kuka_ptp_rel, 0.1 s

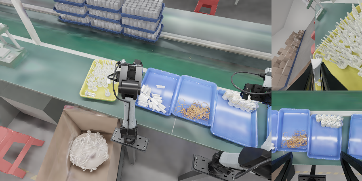R joints -12 78 98 -83 -7 -11, 282 -268 312, 47 3 -88, 3 -100 -2, 98. L joints 13 112 66 -38 -79 -32, 296 467 135, -20 96 -18, 63 -2 -77, 16. Camera -234 107 923, 52 18 -84, 33 -95 -1

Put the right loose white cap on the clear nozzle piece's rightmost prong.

L: PTP_REL {A1 -0.01, A2 -0.29, A3 -0.89, A4 0.40, A5 0.01, A6 -0.09}
L: GRIP(11.8)
